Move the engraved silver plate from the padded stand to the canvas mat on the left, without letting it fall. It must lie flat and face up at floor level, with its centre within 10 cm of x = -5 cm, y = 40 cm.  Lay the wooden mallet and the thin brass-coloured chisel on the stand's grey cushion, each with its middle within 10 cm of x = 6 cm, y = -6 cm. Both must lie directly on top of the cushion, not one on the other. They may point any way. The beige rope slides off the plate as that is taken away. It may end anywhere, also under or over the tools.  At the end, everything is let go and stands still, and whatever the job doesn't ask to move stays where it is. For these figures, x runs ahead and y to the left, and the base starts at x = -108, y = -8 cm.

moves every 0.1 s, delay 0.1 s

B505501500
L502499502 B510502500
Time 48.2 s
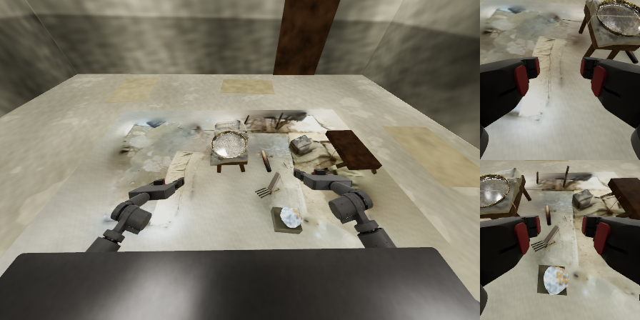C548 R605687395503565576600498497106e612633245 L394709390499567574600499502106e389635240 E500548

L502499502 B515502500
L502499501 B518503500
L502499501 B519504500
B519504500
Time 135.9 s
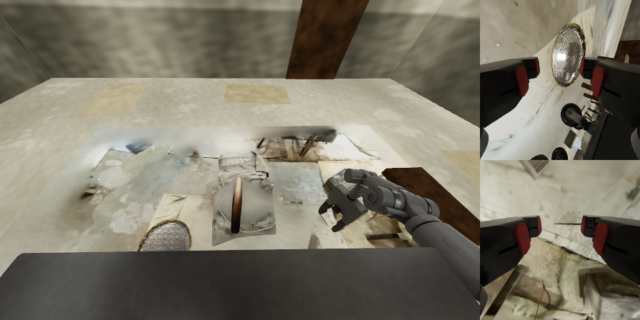C547 R651752344501600496467504594106e626602297 L361738269542565563537424553106e347618234 E500548

R501505501 L502499503
R501505500 L500498500
R501505500 L500498500e502508508
R501505500 L500498500
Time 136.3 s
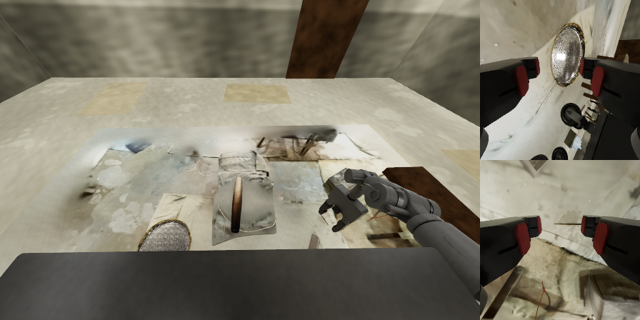C548 R656753346501600497465504594106e632604298 L367738266542565563537424554106e354619234 E500548

R502504500e501508496
Re500505496 L500498500
L500498499
hold
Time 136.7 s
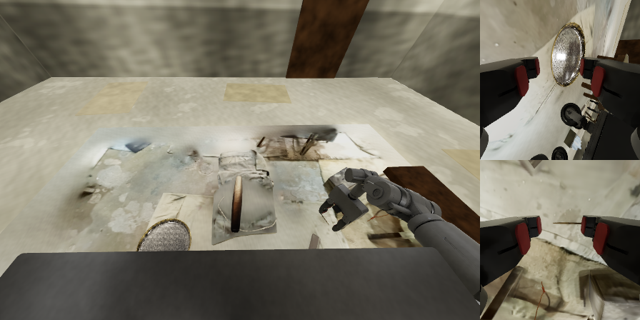C548 R657752347501600497466503594106e632604298 L367736267542565564537424554106e354619235 E500548

hold
hold
hold
hold
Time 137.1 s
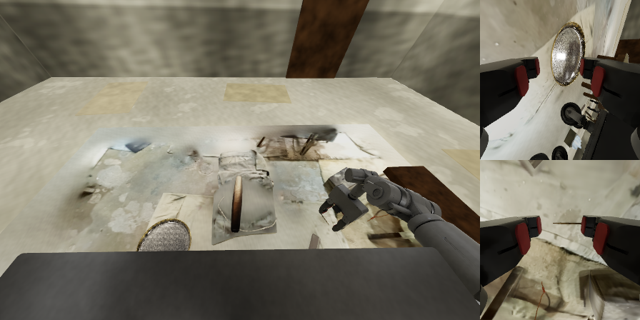C548 R657752347501600497466503594106e632604298 L367736267542565564537424554106e354619236 E500548

R500502500
R500504499
R500505499
R501505500
R501504500
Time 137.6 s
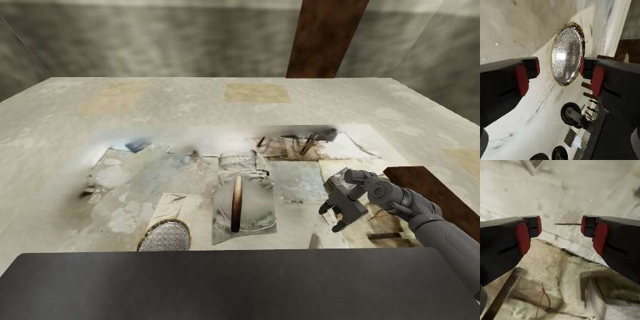C548 R657754346501600496466504594106e633604298 L367736267541565564537424554106e354619236 E500548

R500505499 Le499503501
R500504499 Le500500500
R500505499e502508495
R500504500e502507496
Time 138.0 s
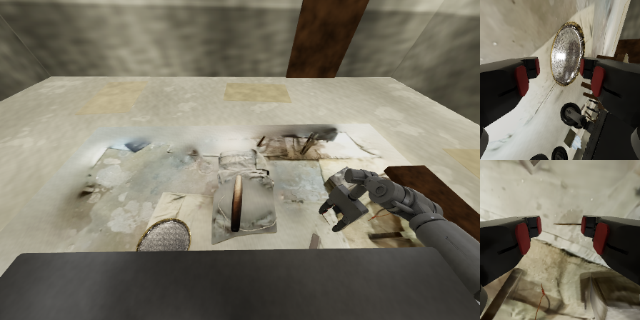C548 R651754346501600497466503594106e628604297 L362735267542565563537424554106e348619237 E500548

R500504499
R501504500
R501503501
R500504500e502509497 Le499504501
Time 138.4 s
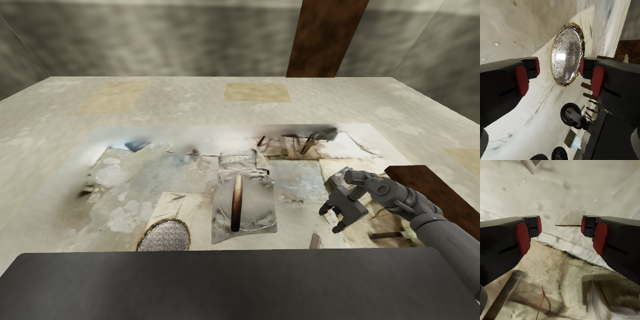C548 R651754344501600496466504594106e628605296 L362734267541565564537424553106e348619238 E500548

R500504500e502507496 Le500501500
R501502501
R500503500
R500502500
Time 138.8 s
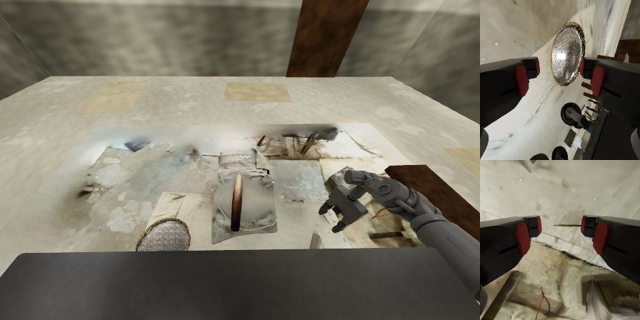C548 R654753345501600497466504594105e630604296 L364731267542565564537424554106e350617239 E500548

hold
Re501505498
Re501505497
Re501505498
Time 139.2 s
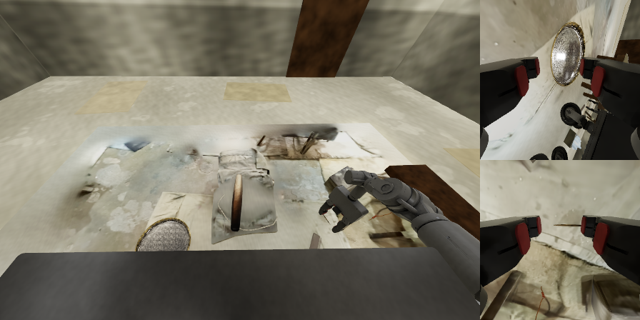C548 R654753345501600497466503594106e631604296 L364731267542565564537424553106e350617239 E500548

Re501505497
R500502500
R500502500
R500502501
R500503501
R500502502
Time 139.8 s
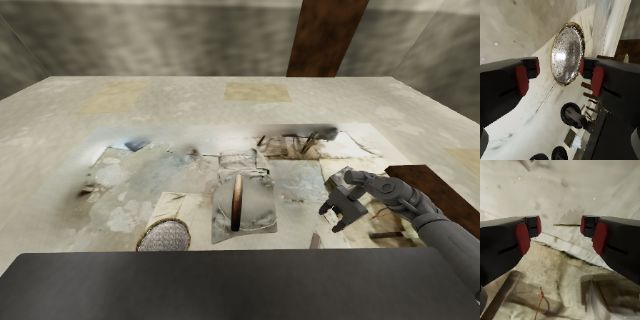C548 R654753345501600497466503594104e631604296 L364731267542565564537424554106e350617239 E500548

R499502502 L500502501e501498494
R499502499 Le501495494
R499501501 Le502496495
R500501502 L500498500e502502501
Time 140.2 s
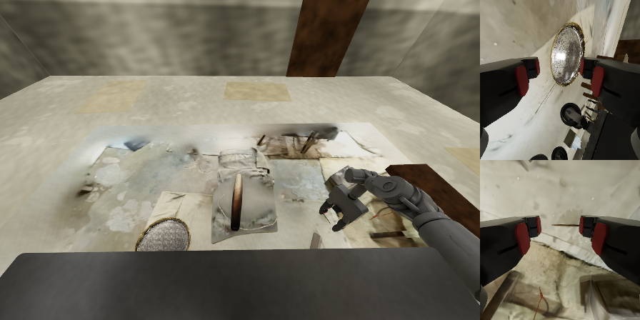C548 R653751346501600497465503594102e631603297 L364730267542565564537424553106e349616240 E500548

R500501502 Le502502500
R499501502e500505497
R499501502e500505497
hold
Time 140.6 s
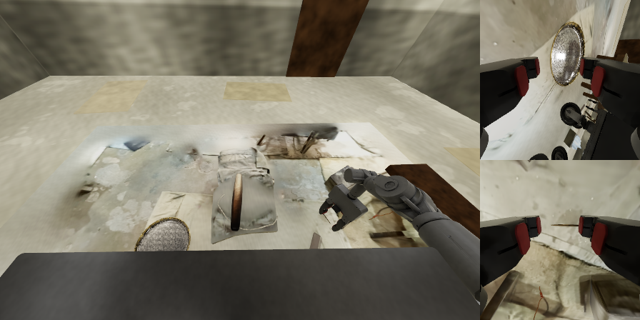C548 R653751346501600497466503594101e631603296 L364729267542565564537424553106e349617241 E500548

hold
hold
hold
hold
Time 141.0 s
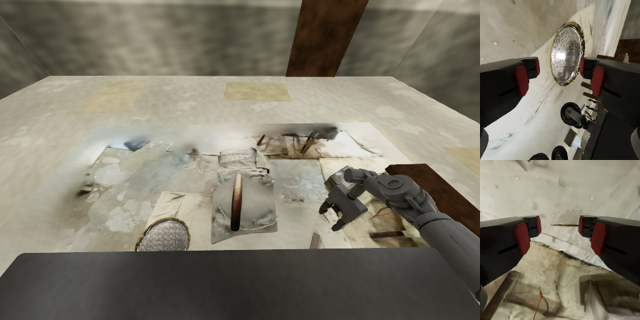C548 R653751347501600497466503594101e631604296 L364729267542565563537424553106e349617241 E500548

hold
R500501501
R500501502
R500501503
R499502503 L500501502e501498495
R498500501 L500499500e501495494
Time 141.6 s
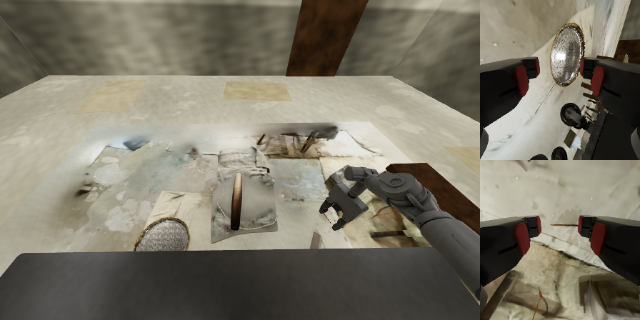C548 R652748347501600496466504594100e630601297 L363726268542565563537424553106e348615243 E500548

R499499502 Le502496495
R499500502 Le503497494
R499501502 Le502502500
Le502502499
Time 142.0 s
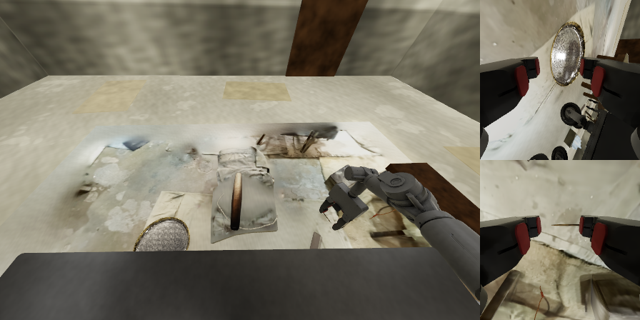C548 R653748347501600497467504594105e630601297 L363726268542565563538424553106e348614243 E500548

hold
hold
hold
hold
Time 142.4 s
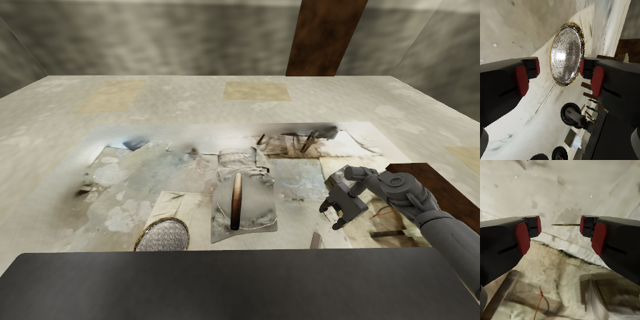C548 R653748347501600497467504594105e630601297 L363726268542565563537424553106e348615244 E500548

R499501501
R499501502
R499501502
R500500502
R500500503
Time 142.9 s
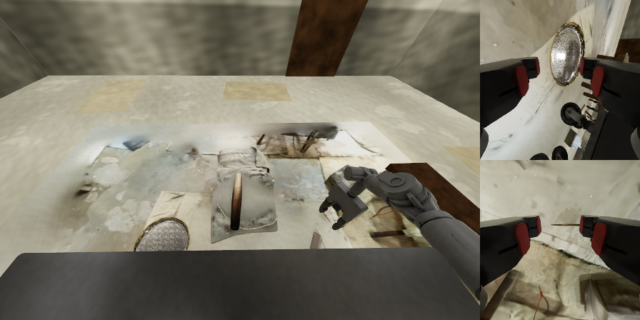C548 R653748348502600497467504594104e630601297 L363726268542565563537424553106e348615244 E500548

R499501503
R499502502 L500502501e501498494
R499500502 Le501494493
Le503496495
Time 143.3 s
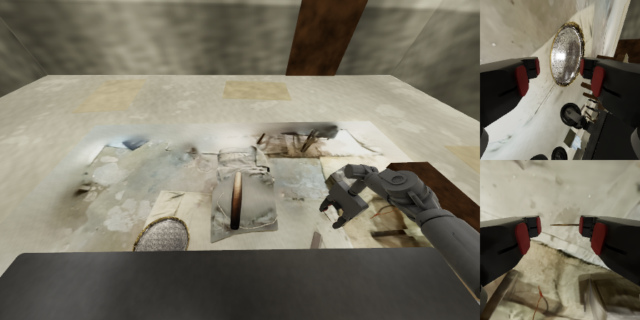C548 R651746349502600496465504594103e630600298 L363724266541565564536424554106e348614242 E500548

Le503496495
Le503496494
Le503497494
Le504497494
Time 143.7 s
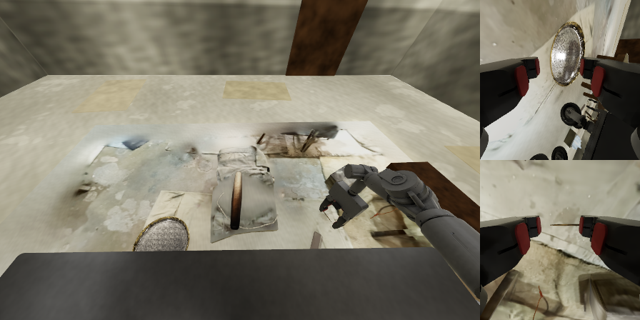C548 R651746350502600496466504594103e630600298 L363724265541565564536424554106e347614242 E500548

Le504497493
Le504497493
hold
R500500501
R500500502
R500500502e496504499
R499500502e497503499
R499501501
hold
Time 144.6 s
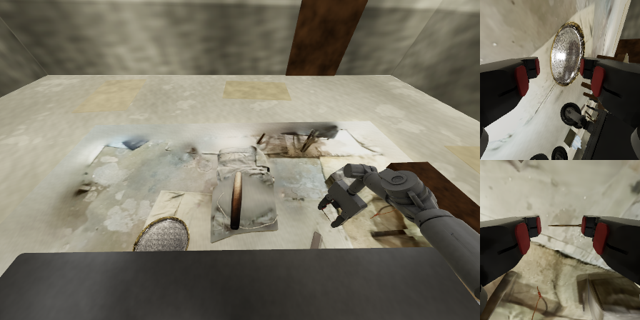C548 R650746351501600497466503594106e629600298 L363724265541565564536424554106e347613242 E500548

R501500501
hold
hold
hold
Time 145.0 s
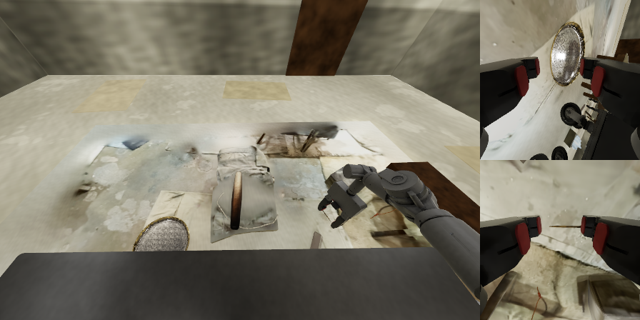C548 R650746350501600497465504594106e629600299 L363724265541565564536424554106e347613242 E500548

hold
R500498500
R501496500
R501496500
R500497498
R500499497e471528491
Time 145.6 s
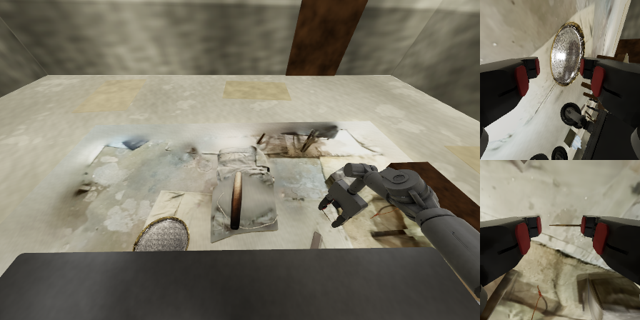C548 R650744350501600496466504594106e628602298 L363724265541565564536424554106e347614242 E500548

R501500497e468531490
R496504493 Le501499497
R498502496 Le501497496
hold
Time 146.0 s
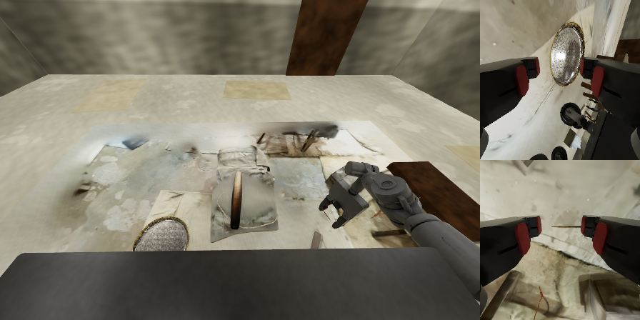C548 R650743349501600496466504594106e622606297 L363723265541565564536424554106e347613242 E500548

hold
hold
hold
hold
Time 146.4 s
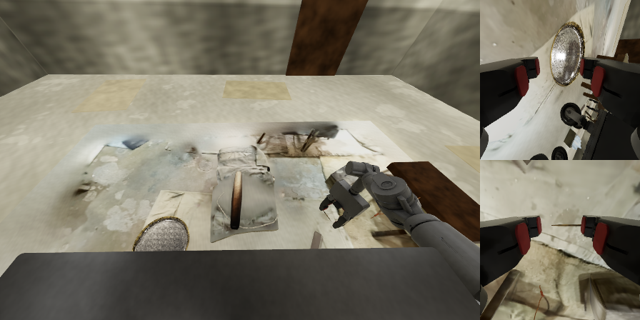C548 R651743349501600496466504594106e622607297 L363723265541565564536424554106e347613242 E500548

hold
R500501500502499500500e487512494
R500502500504499500500e482518491
R499503499503500501500
R497503498503499502500
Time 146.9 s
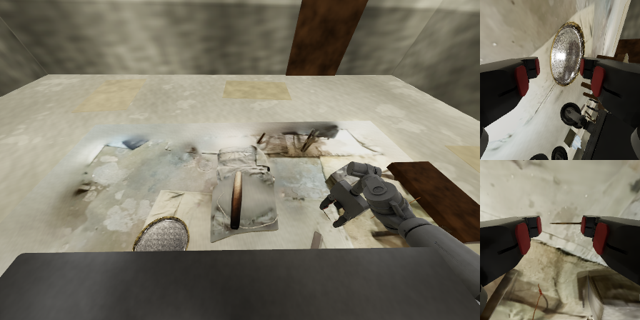C548 R651744349501600500465501594106e618611294 L363723265541565564536424554106e347613242 E500548

R498503499503499501500
R500503498
R499501499
hold
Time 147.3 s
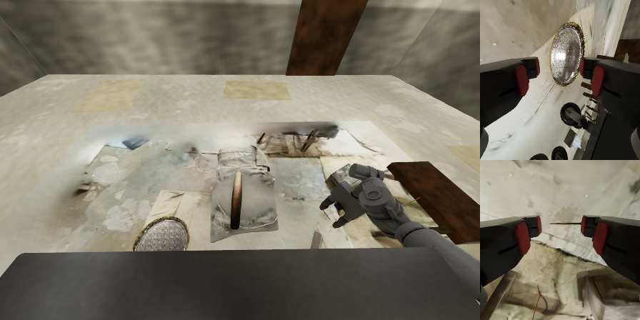C548 R651744350500600503465498594106e616613292 L363723266541565564536424554106e347613242 E500548

hold
hold
hold
hold
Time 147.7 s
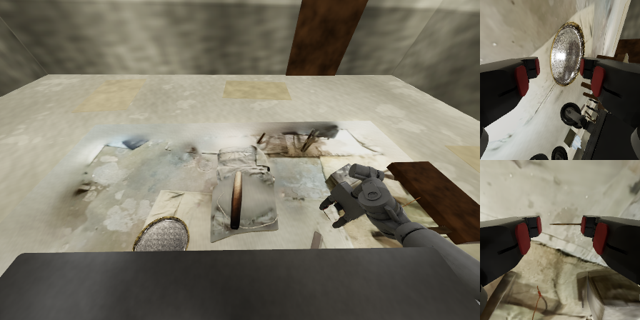C548 R651744350500600503465497594106e616613292 L363723266541565564536424554106e347613242 E500548

hold
hold
R500501499
R500502498
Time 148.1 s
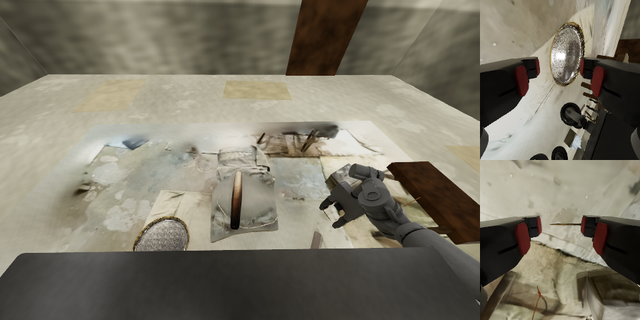C548 R651744350500600503465497594106e615613292 L363723266541565564536424554106e347613242 E500548

R500503498
R501503498
R501504500
R500504500
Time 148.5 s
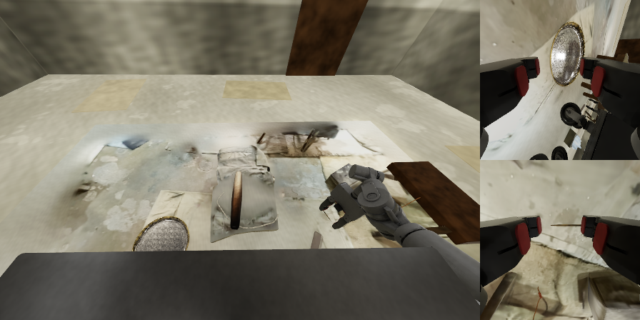C548 R651745349500600502464498593106e615614292 L363723266541565564536424554106e347613242 E500548

R501503500
R501503500
R500503501
R499504498e502503496
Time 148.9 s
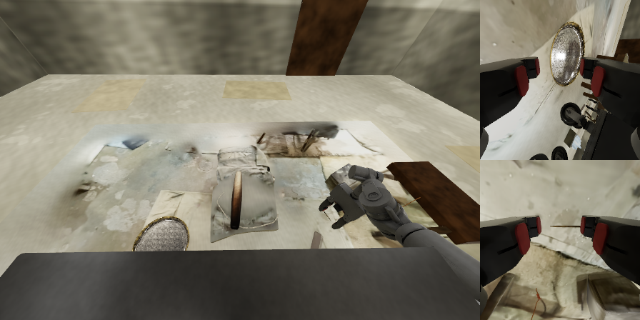C548 R651746350500600503464497593106e616614292 L363723266541565564536424554106e347613242 E500548

hold
hold
hold
hold
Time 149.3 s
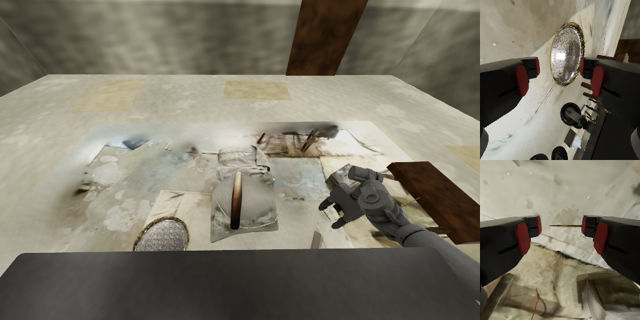C548 R651746350500600503464497593106e617614291 L363723266541565564536424554106e347613242 E500548

R500498500
R501495500
R500494498500500499500
R500493499500500497500
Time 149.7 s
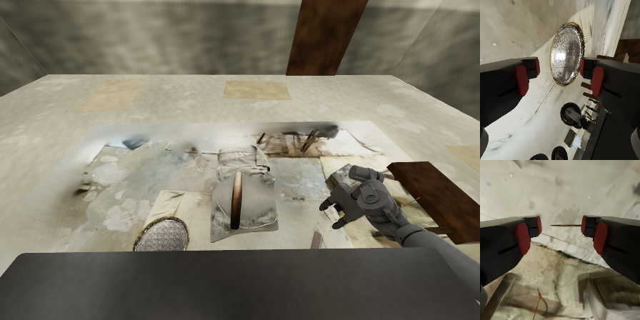C548 R651744349501600503465497594106e615615290 L363723266541565564536424554106e347613242 E500548

R499496497500500497500
R500499497500500497500
R501501497499500496500
R500502498500500497500
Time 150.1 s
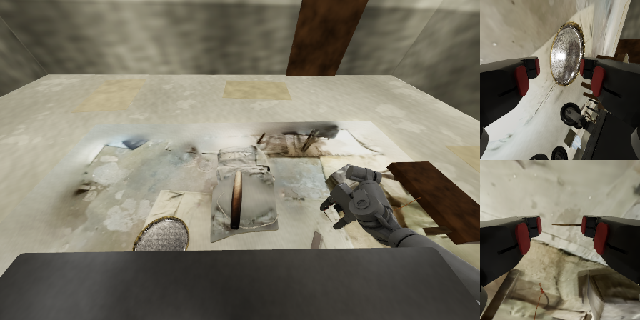C548 R651743348506600502465500594106e610617289 L363723266541565564536424554106e347613242 E500548

hold
hold
hold
hold
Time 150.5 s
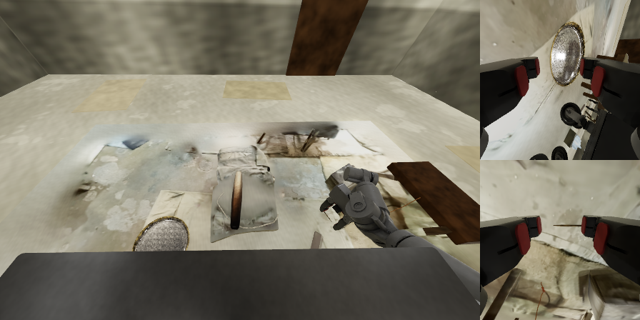C548 R651744347507600503465500594106e609618288 L363723266541565564536424554106e347613242 E500548

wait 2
R501502501
R501503502
R500502502
R500503501
R500504502
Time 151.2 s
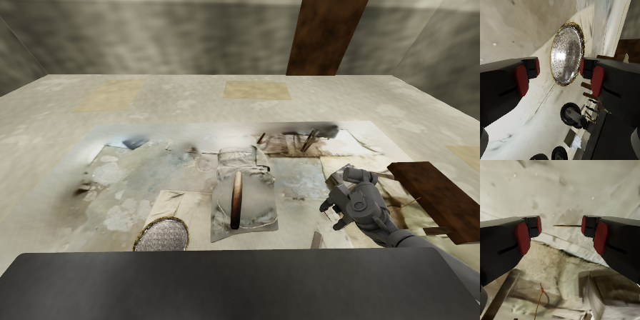C548 R651745347507600503464500593106e609618288 L363723266541565564536424554106e347613242 E500548

R500504500
R500504500
R500504501
R501503501
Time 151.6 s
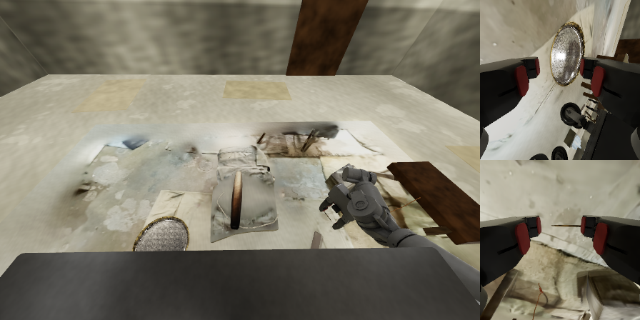C548 R651745349507600503464499593104e610617289 L363723266541565564536424554106e347613242 E500548

R500503501
R500505497e504500499
R500500500500500500500 B500500500
R500500500500500500500
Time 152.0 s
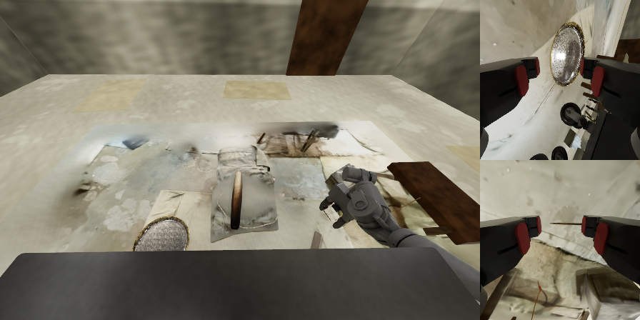C548 R652745350507600504466499594106e610617289 L363723266541565564536424554106e347613242 E500548

R495502496
R499502498
R500501500
hold
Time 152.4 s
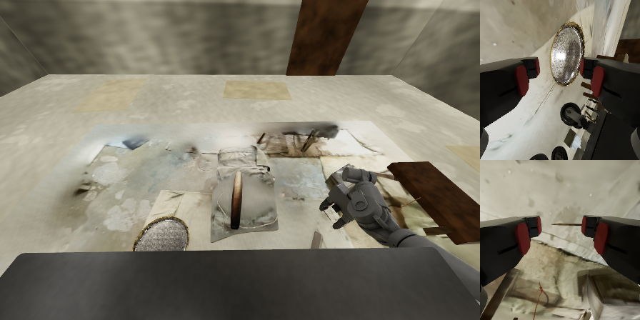C548 R652745349507600503465500594106e610617289 L363723266541565564536424554106e347613242 E500548

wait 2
R500501500
R499502500
R499502501
hold
R500500501
R500500501
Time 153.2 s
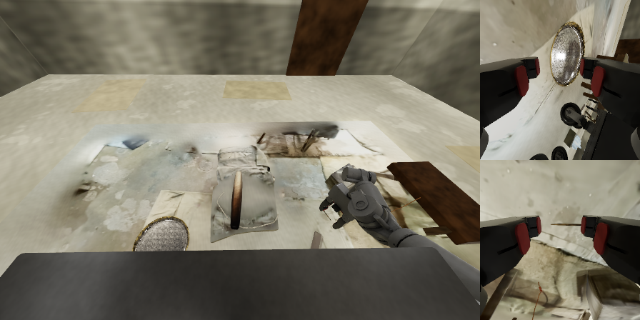C548 R652745349507600503464500593105e611617289 L363723266541565564536424554106e347613243 E500548

R500501501
R500501501
R500500502
hold
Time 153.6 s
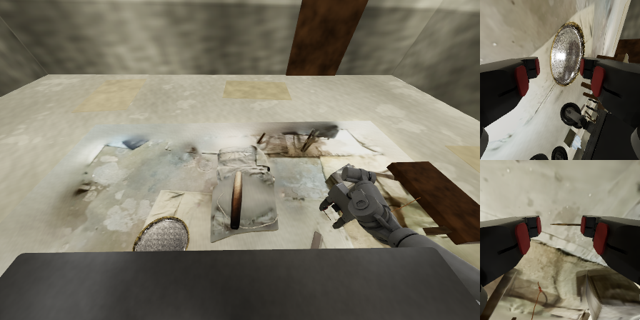C548 R652745350507600503464500593104e611616289 L363723266541565564536424554106e347613243 E500548

hold
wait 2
R500501501
R500502501
R500501502
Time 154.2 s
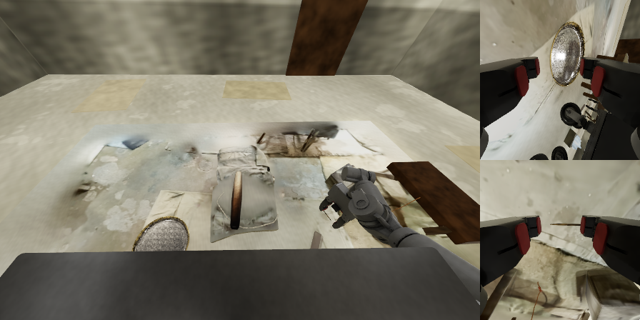C548 R651745350507600503464500593104e611616290 L363723266541565564536424554106e347613242 E500548

hold
R500501501
R500501501
hold
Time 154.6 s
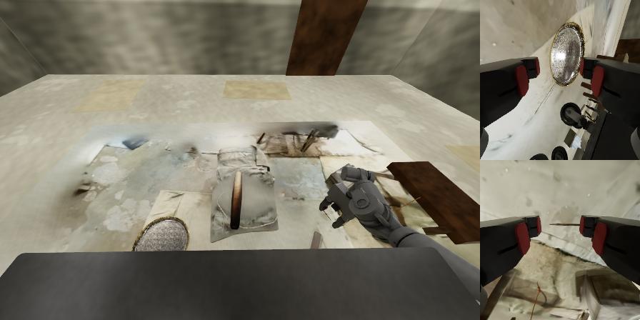C548 R651745351507600503464500593102e611616290 L363723266541565564536424554106e347613242 E500548

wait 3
R499501501
R499501501
R500501502
R500501502
